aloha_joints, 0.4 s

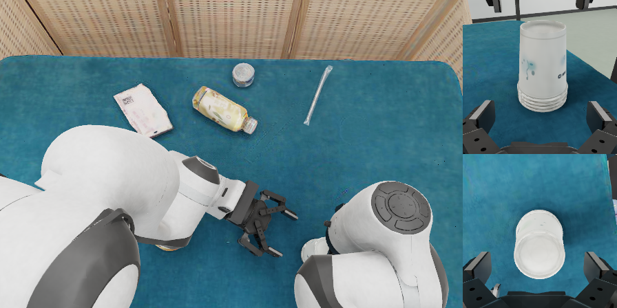R joints 14 -19 -5 -166 -3 147 67, 336 -197 127, 0 0 -100, -98 19 0, 85. L joints -13 34 -8 -128 -81 112 115, 367 -116 50, -34 -88 -33, -93 36 0, 85. Camera 212 -7 860, 40 4 -92, 9 -100 -1
[-0.220, 0.595, -0.145, -2.234, -1.406, 1.955, 2.007, 1.00, 0.243, -0.336, -0.095, -2.902, -0.055, 2.566, 1.172, 1.00]

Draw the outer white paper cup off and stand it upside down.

[-0.273, 0.638, -0.194, -2.215, -1.490, 2.017, 2.030, 1.00, 0.252, -0.242, -0.103, -2.917, -0.051, 2.675, 1.171, 1.00]
